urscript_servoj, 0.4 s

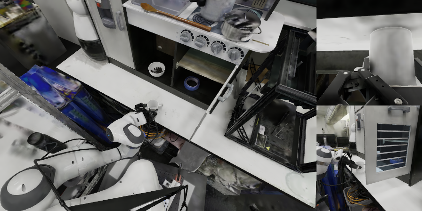R joints -61 -68 113 -162 13 197 83, 473 123 51, 82 -35 -45, 40 92 0, 68. Camera 30 -37 857, 50 14 -86, 26 -97 0
servoj([-1.0616, -1.1894, 1.9802, -2.8313, 0.2185, 3.4351, 1.4522])
rq_move(59)

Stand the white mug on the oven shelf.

servoj([-0.9235, -1.0801, 1.7333, -2.8938, 0.1363, 3.3496, 1.3316])
rq_move(175)
